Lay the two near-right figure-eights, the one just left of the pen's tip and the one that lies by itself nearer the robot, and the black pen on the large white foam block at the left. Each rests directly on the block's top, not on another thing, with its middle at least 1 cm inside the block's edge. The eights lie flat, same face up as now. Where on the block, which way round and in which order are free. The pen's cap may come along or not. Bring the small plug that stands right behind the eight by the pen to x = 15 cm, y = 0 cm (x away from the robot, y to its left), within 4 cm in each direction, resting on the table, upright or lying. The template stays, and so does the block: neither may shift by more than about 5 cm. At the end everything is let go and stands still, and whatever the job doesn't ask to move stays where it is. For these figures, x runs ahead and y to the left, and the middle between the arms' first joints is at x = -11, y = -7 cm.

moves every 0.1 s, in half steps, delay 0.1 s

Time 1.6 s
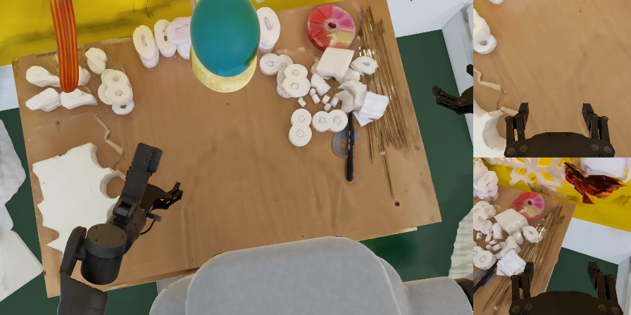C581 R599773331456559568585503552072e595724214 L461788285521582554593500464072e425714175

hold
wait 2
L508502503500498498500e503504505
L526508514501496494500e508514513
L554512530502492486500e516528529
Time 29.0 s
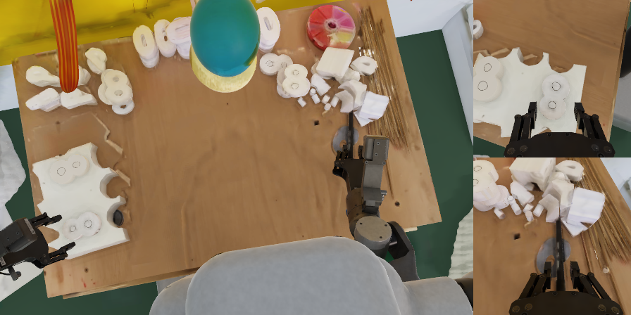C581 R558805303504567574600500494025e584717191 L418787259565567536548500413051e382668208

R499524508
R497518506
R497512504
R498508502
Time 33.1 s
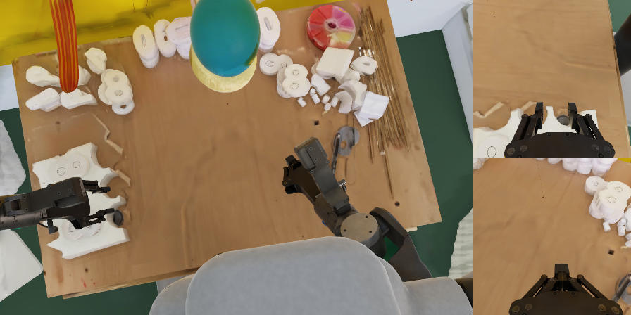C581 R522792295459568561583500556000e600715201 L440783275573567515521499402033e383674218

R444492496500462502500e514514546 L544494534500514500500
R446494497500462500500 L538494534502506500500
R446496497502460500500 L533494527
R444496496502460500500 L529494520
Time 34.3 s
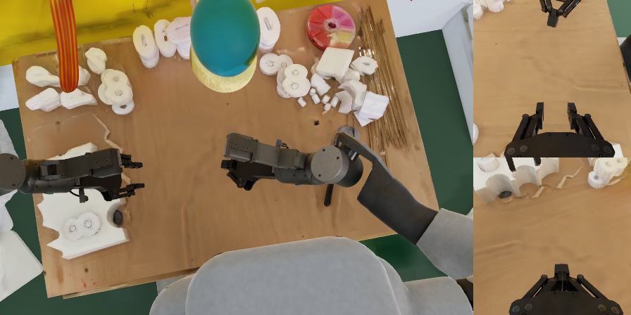C581 R489789291426567510514500599000e600724238 L454781286573567509512500401032e385679227

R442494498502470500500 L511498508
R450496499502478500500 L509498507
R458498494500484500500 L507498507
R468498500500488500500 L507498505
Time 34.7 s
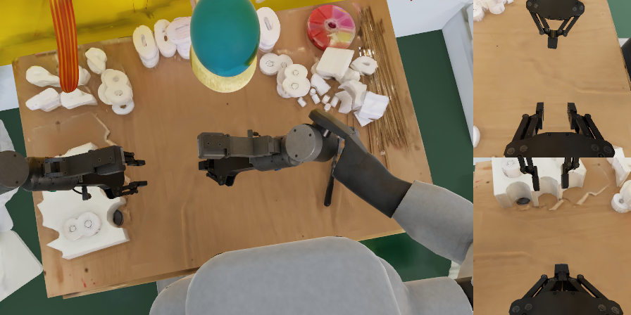C581 R479788290426567496494500600000e593725249 L455781287573567509512500401032e385680228

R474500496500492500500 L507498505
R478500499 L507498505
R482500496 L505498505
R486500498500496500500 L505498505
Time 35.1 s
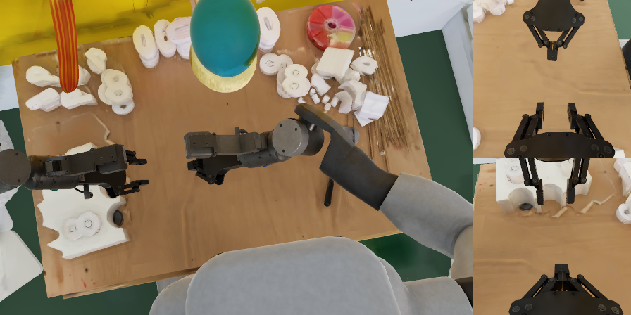C581 R474788290426567493490500599000e589726253 L455781287573567509512500401032e385680228

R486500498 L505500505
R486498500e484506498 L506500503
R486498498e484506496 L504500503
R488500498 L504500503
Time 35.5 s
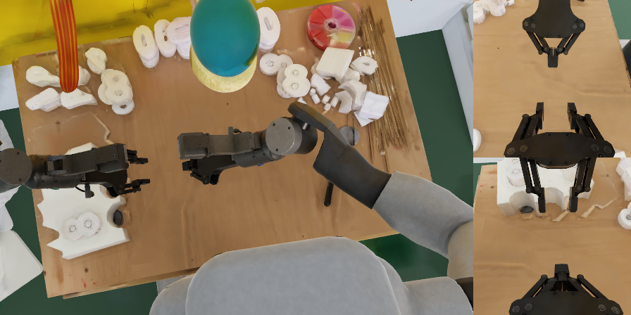C581 R472788290426567492488500599000e586727253 L456781287574567509512500401032e385680228

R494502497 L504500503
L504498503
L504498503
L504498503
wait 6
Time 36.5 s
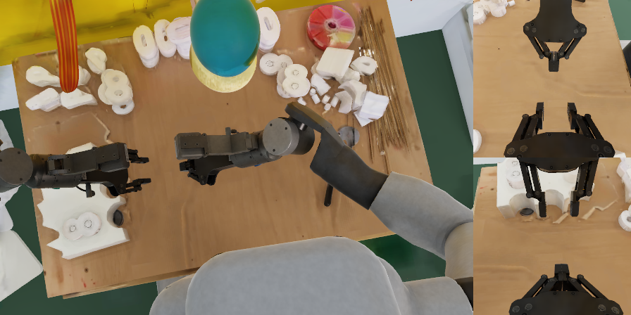C581 R471788290426567491488500599000e586727252 L456781288574567510513500401032e385680228

R522502499500500500514
R544506500500502500507
R563508501500514500506
R566506501500524500500
R563506497498532500505
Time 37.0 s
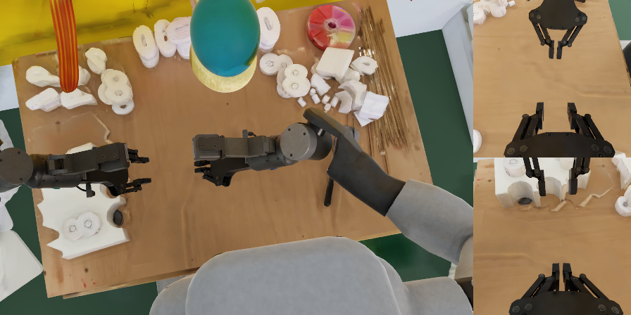C581 R480789290426567496495500600006e592726248 L456781288574567510513500401032e385680229

R555502500500538502500
R549502497500538502506
R547504496498538502500
R547502498498540502505
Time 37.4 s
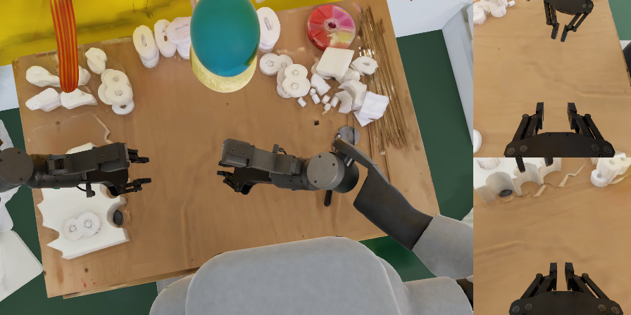C581 R491791290428567516521499598012e600724233 L456781288574567510513500401032e385680229

R547504498500540500500
R547504496500538500505
R545504496498538502500
R544502500498538502505e485486421
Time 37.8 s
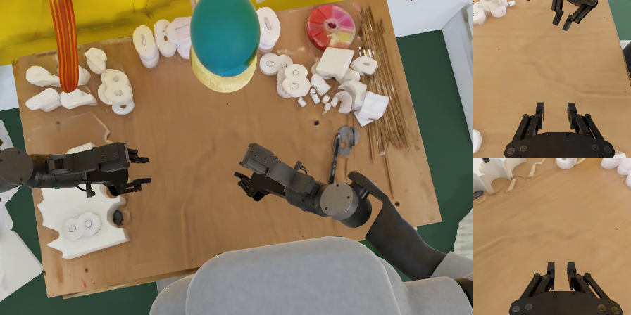C581 R500792290435567536547499588018e602721218 L456781288574567510513500401032e385680229

R544502500500538502500e478486422
R546502500500540502505
R549504499500540500500
R546504500500540500505
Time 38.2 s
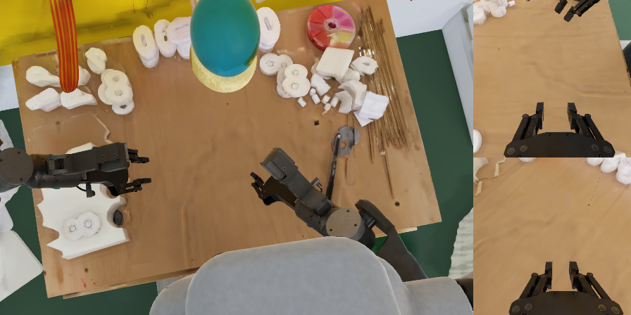C581 R510793290447567552570499572023e598718204 L456781288574567510513500401032e385680229

R544504500500538502500
R546504500500538502500
R549504499500540502500
R549506499500540502500
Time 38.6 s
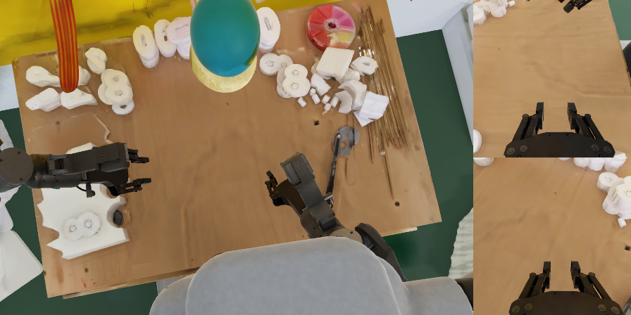C581 R519794290463567565587499549027e592715193 L456781288574567510513500401032e385680229

R549510499498540500500
R549510499498540500500
R547510498500538502500
R553514497500538500500
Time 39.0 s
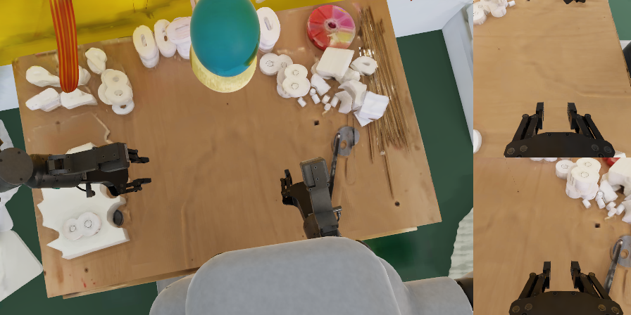C581 R529795290483567572597500523027e583713186 L456781288574567510513500401032e385680229

R557518498500540500500
R553518497500530500500
R547518498498518500500e511502506
R542516500500512500500e527504512
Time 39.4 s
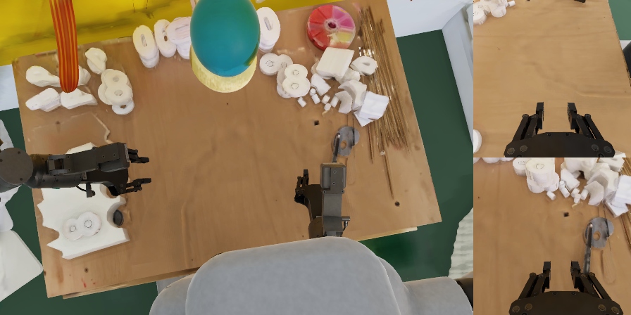C581 R539799289500567574600500500027e577712183 L456781288574567510513500401032e385680229

R530508504502508500500
R520508503
R520506505
R518506504e523504511
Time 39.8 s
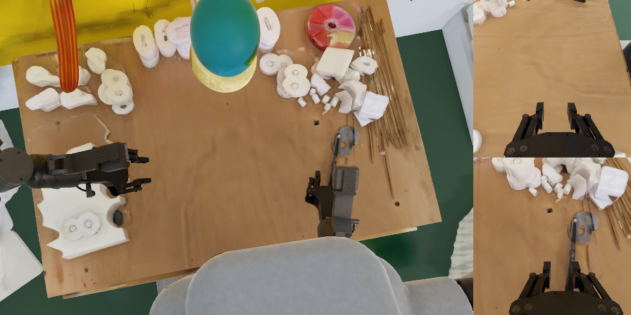C581 R544801289504567574600500495027e580712184 L456781288574567510513500401032e385680229

R516506504e525504512
R512504504
R510504503
R512504504
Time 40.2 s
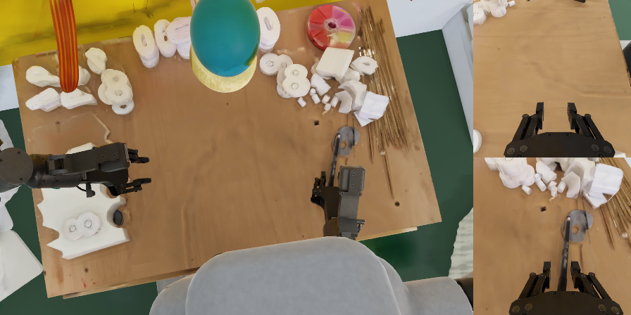C581 R547803289504567574600500495027e583712185 L456781288574567510513500401032e385680229

R512502504
R507500505
R503500505
R503500505
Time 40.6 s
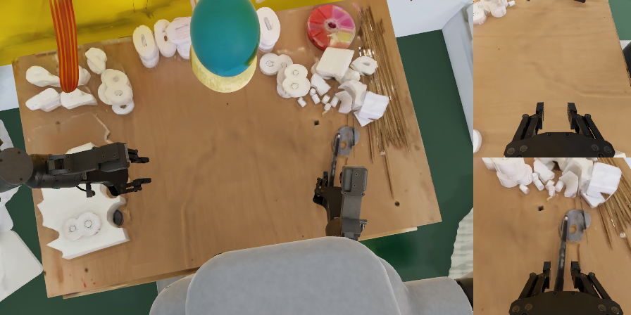C581 R548803289504567574600500495027e584712185 L456781288574567510513500401032e385680229

R503498505
R503498505
R503498505
R503498505
R503498505
R503498505
R501498504
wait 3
R501506508
R500516514
R500526514
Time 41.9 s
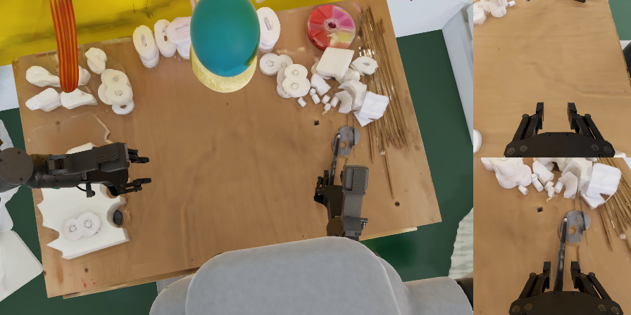C581 R549804290504567574600500495027e584713186 L456781288574567510513500401032e385680229

R499530510
R501524506
R501518504
R499512504
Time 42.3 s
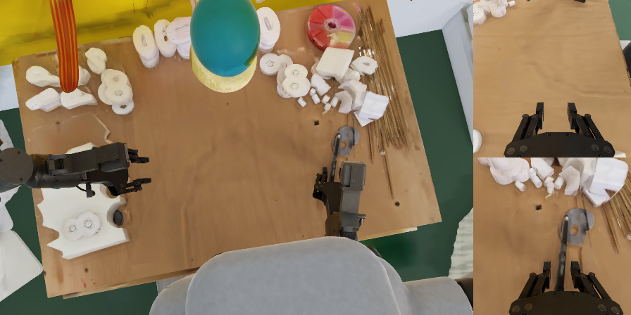C581 R549809292504567574600500495027e583716189 L456781288574567510513500401032e385680229

R500510502e509506511
R500504500500500500472e509504509
R498502498500500500472
R496502497500500500484
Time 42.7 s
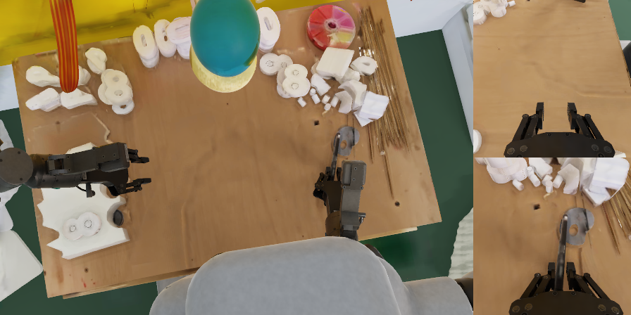C581 R549810292504567574600500495013e583717190 L456781288574567510513500401032e385680229

R496502497500500500490
R496500497500500500490
R496500497500500500490
R498478500
R497458504
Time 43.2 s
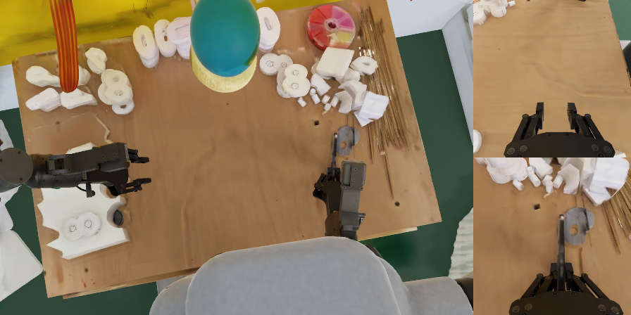C581 R549809292504567574600500495010e584716190 L456781288574567510513500401032e385680229

R497448504
R500448502
R502470500
R502490498
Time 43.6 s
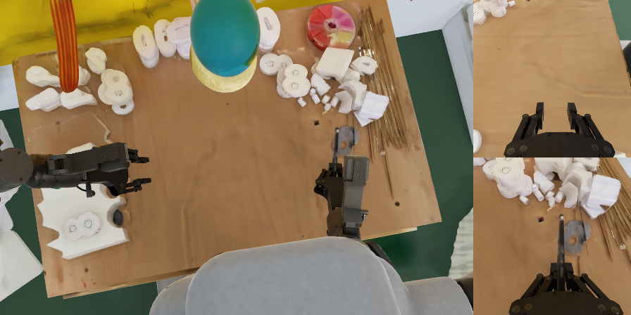C581 R548800294504567574600501495010e585714188 L456781288574567510513500401032e385680229

R503502496
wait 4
R480494495
R460486494498498500490
R434478495500486502490
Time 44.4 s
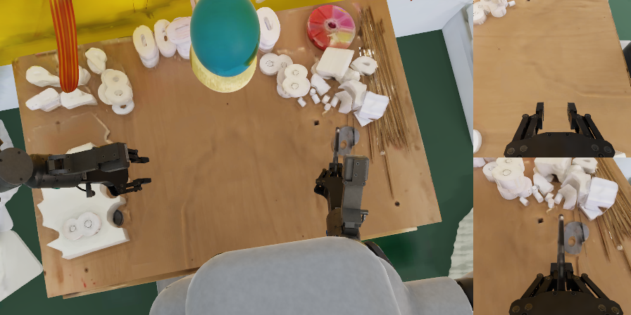C581 R547799293504567574600499495010e585713187 L456781288574567510513500401032e385680229

R428476498502478500490
R432478499502468500490
R437480499500462502490
R447484501500462502490
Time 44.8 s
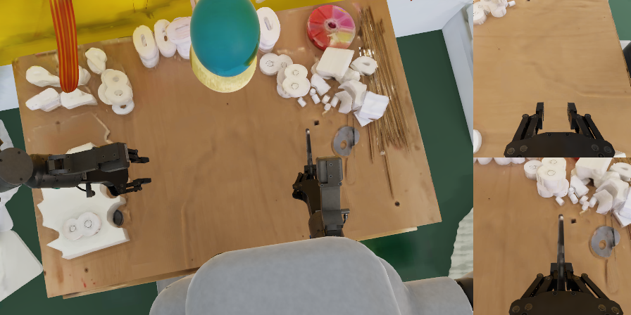C581 R534796292491568573599500512010e587714189 L456781288574567510513500401032e385680229

R447484503502462502490
R449486501502462500490
R449486501502462500490
R447486501502462500490
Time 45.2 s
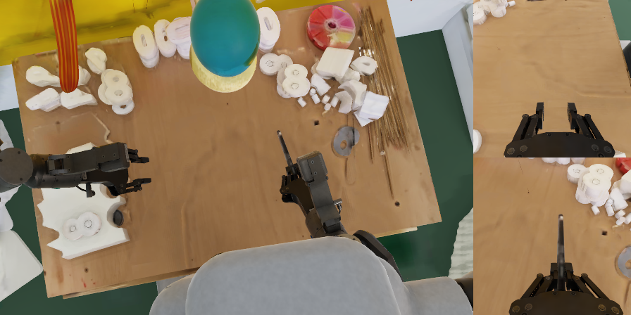C581 R524793291472568568592500538010e595715195 L456781288574567510513500401032e385680229

R449486501502462500490
R449486501502462500490
R449488501502462500490
R449488501502462502490
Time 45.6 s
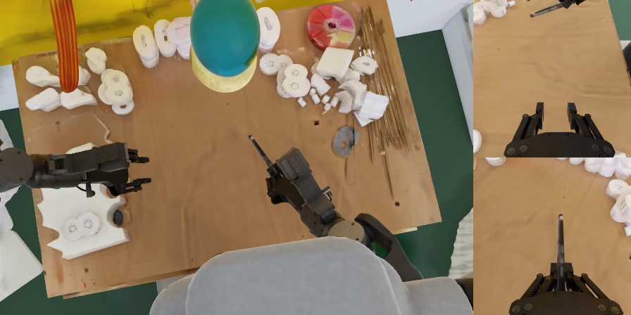C581 R514792291454568558579500562010e601716204 L456781288574567510513500401032e385680229

R451490501500462500490
R453494502500462498490
R451494503502462500490e500516555
R451496501502462500490e496516556
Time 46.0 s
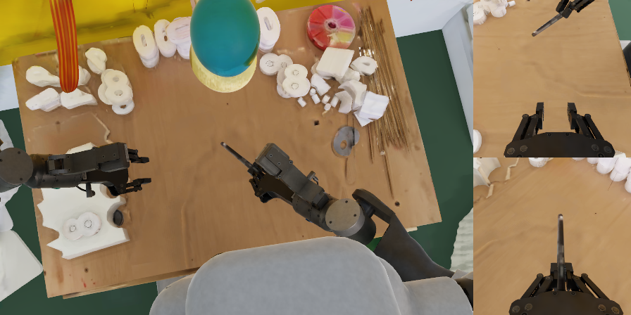C581 R504790290440567543559500581010e604719216 L456781288574567510513500401032e385680229

R453498502500462500490
R451496501502462500490
R453496504502462500490
R452496499502462500490
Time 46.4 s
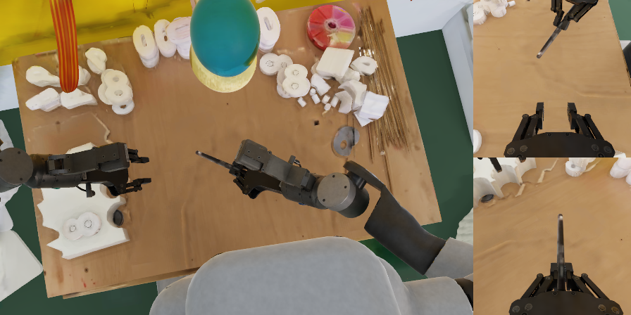C581 R495789290430567525535501594010e603722228 L456781288574567510513500401032e385680229

R453496504502462500490
R449496501500462500490
R449496503502462500490
R449496503502468500490
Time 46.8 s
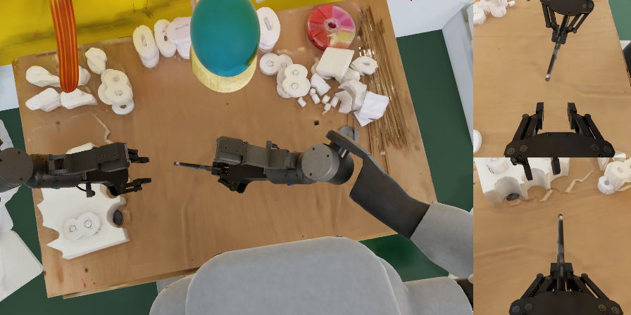C581 R485789289426567506508501600010e599724242 L456781288574567510513500401032e385680229

R455498502502476500490
R462496501502482500490
R470498498500486500490
R474498498500492500490
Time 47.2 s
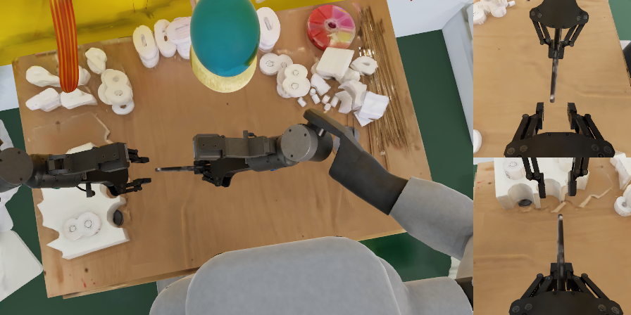C581 R477788290426567494493500600010e592725251 L456781288574567510513500401032e385680229

R480500499
R482500498500496500490
R486500498
R486498498
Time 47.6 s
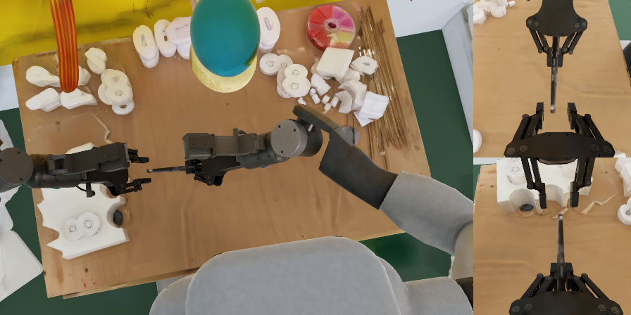C581 R474788290426567492490500599010e589726254 L456781288574567510513500401032e385680229

R486500498500496500490
R486500498
R490500501e486504498
R494500497
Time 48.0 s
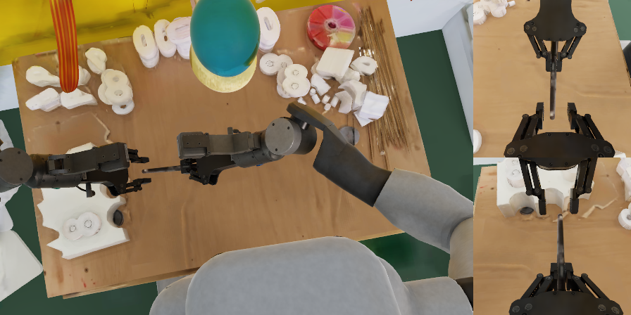C581 R471788290426567491488500599010e587726255 L456781288574567510513500401032e385680229

hold
hold
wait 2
L510510503
L522520505500502500500
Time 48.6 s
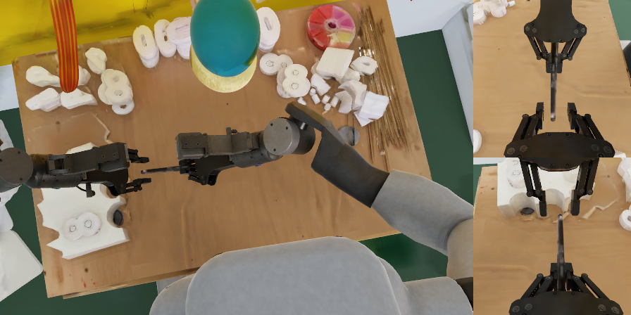C581 R471788290426567491488500599010e586726254 L457781288574567510513500401032e386681229

L532528504
L534532503498504500500
L530528502
L522524501
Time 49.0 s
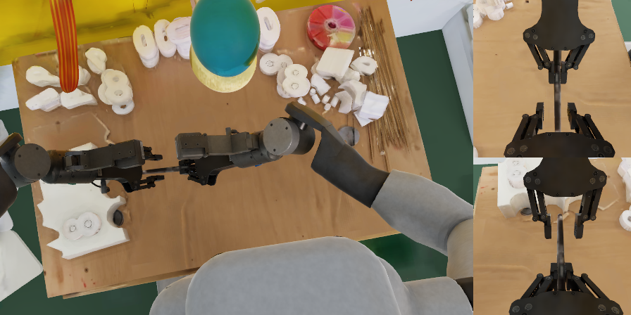C581 R471788289426567491488500599010e586726254 L463786290574566508511500401032e388685233

L512516500
L505510497
L500506498500500502467
L499504496500500502467
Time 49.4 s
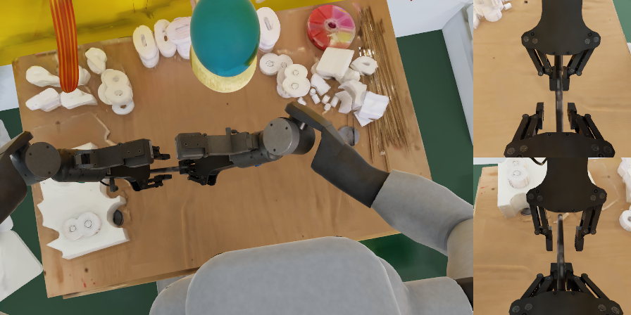C581 R471788289426567491488500599010e586726254 L465788290574567508511500401026e389687235

L501502496500500500479
L498502502500500500491
L498502502500500500491
L498502502500500500491
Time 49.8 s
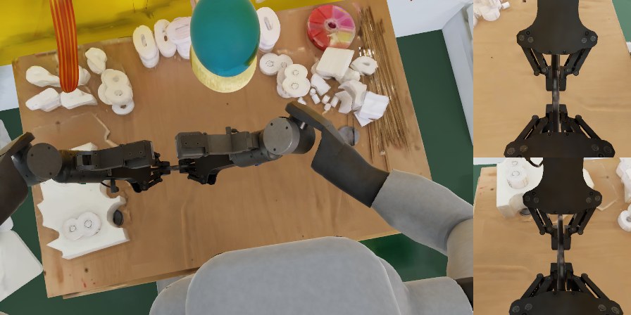C581 R471788290426567491488500599010e586727254 L466788290574567508510500401009e389687235

R498500498500500500516
R498500498500500500516
R500500498500500500514
hold
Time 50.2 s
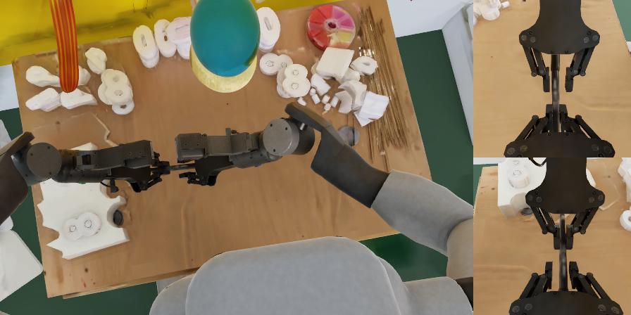C581 R471788289426567491488500599023e586726254 L466788290574567507510500401009e389687235

hold
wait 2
R511480506
R523460507
R542466514 L479500493
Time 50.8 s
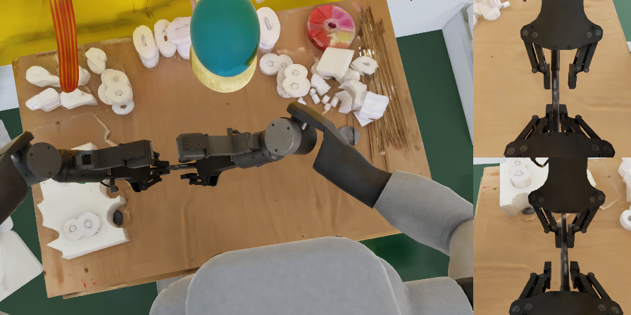C581 R472786289427567491488500599025e588726254 L466788290574567508510500401009e389687235

R558482518 L458498486
R570500522500514500500 L436502481
R567504524502526500500 L430502478
R558508516500534500500 L429502476
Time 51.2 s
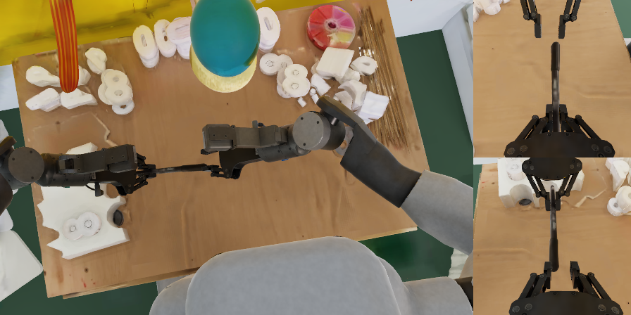C581 R484783293426567496494500600025e597723251 L457788288575566508510501400009e388685232

R550506515500538500500 L429502474
R545504512500540500500 L429504474498502502491
R543504510500540500500 L427504474
R541504510498538502500 L427502476
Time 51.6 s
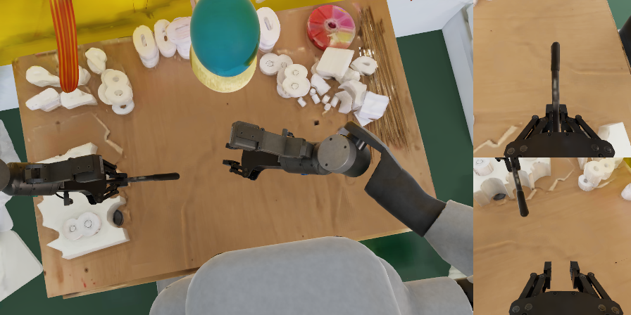C581 R494784296428567516521499598025e603722238 L444787284575566507509500400009e386682228

R541506512498538500500e496500425 L427502476
R542506514500540500500e490500424 L429504476500502502491
R539504513500540502500 L429504474
R540508514500540500500 L429504474
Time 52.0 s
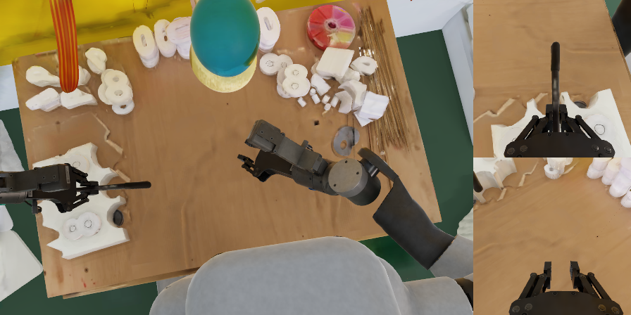C581 R503786299435567535547500588025e603721223 L430787280575566506508501400009e385681226

R540508516500540500500 L427504474498502502491
R540508514498540502496 L429506474
R540508516500540502500 L431512476
R538508517500540500500 L450534481
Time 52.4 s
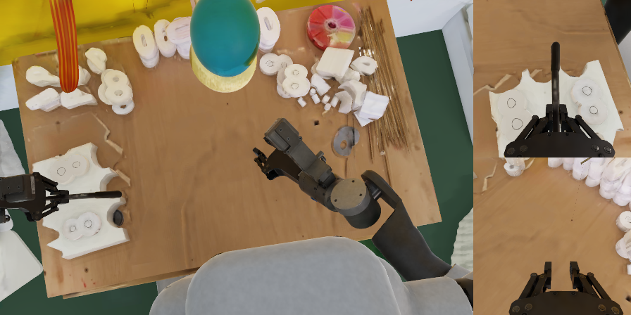C581 R511788302447567552570500571023e599721211 L416787275575566506507501400009e386682226

R538512515500538500500 L466554485
R538512517500538502500 L488548488
R540514518500540500500e442502456 L493534491
R540516518500540500500e435502461 L499518494
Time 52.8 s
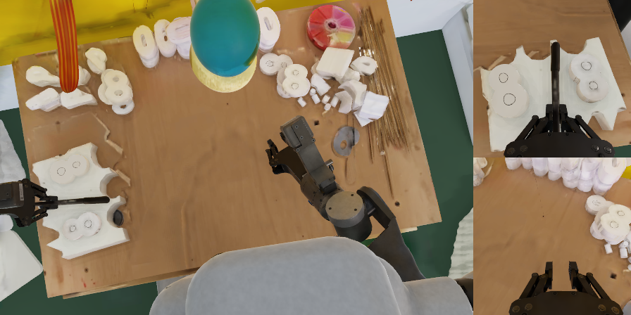C581 R518789305463567565587500550022e591721202 L410795274574567506507501400009e389689230

R540516518500540500500 L501510494
R542518520498540500500 L501506496498500500515
R538518519500540500500 L501504496498500500515
R538518519500540500500 L499484496500500502513
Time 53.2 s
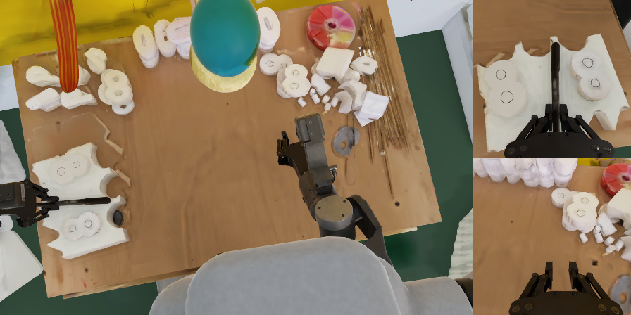C581 R526792309483567572597500523022e578722197 L410797273574567506507500400015e389690231

R536520519498540500500e464512511 L497464495
R535518521500538500500e477516523 L484442498500500500540
R525512524502532500500 L480436497498502500540
R516512516500524502500 L482446501500500500537
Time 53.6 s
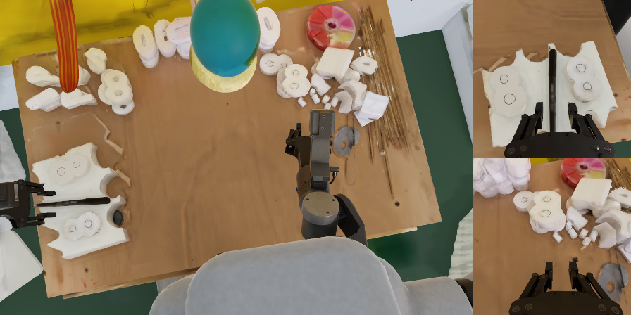C581 R534796313503567574600499496022e571724198 L409789272574567505507500400044e386684227

R526514520500522502500e494514527 L486460502502500500519
R535516523500522500500e509516536 L484470498500500500508
R529512524502518498500 L484474500
R516508516502514498500 L488480500
